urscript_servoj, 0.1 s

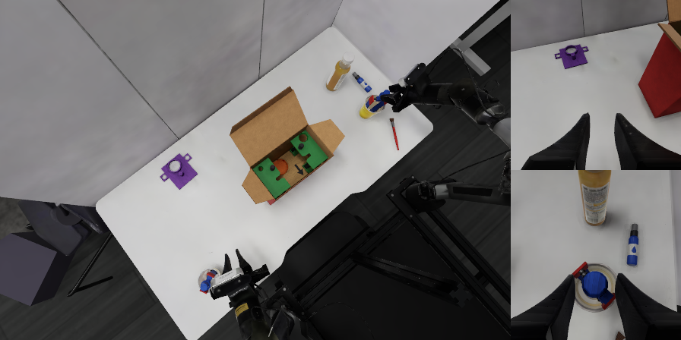R joints -31 81 -47 42 36 -70, 329 -411 170, 62 10 -78, 14 -99 -1, 38. L joints 21 44 -36 -39 49 54, 241 297 257, 74 -20 -64, -26 -97 0, 23. Camera 280 197 948, 15 -13 -98, -62 -78 1
servoj([-0.5475, 1.4074, -0.8158, 0.7356, 0.6362, -1.2233]) # right
rq_move(157) # right
servoj([0.3703, 0.7724, -0.6313, -0.6862, 0.8531, 0.9488]) # left
rq_move(196) # left

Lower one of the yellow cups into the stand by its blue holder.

servoj([-0.5306, 1.4248, -0.8069, 0.7731, 0.5974, -1.2501]) # right
rq_move(158) # right
rq_move(199) # left
